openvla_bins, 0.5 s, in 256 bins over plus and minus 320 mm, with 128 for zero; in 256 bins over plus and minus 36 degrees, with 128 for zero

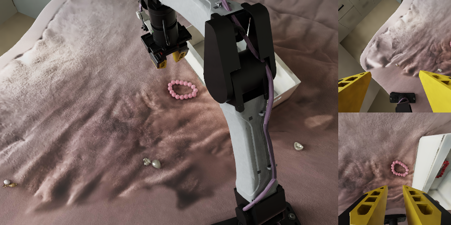R 1 -131 800, 9 49 87, 88 -44 15, 29. L -379 -27 490, -17 13 98, 96 -22 19, 94. Camera 706, 1 -59 -81

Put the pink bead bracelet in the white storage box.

130 144 145 118 130 123 76 128 128 128 128 128 128 255
